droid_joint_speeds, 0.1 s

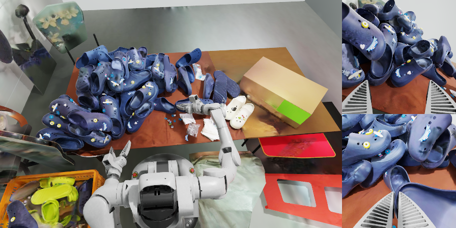R joints -44 -36 -12 -89 29 -55 41, 678 -150 152, 54 64 -55, 62 -74 -25, 8. L joints 142 -18 -9 -167 -18 30 -12, 354 254 206, 93 -1 -36, 12 -93 34, 119. Camera -146 -40 1298, 55 -4 -84, -7 -100 -1

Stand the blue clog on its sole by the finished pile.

[-0.32, 0.01, 0.24, -0.62, 0.15, -0.32, -0.26, 1.00, 0.00, 0.00, 0.00, 0.00, 0.00, 0.00, 0.00, 0.01]
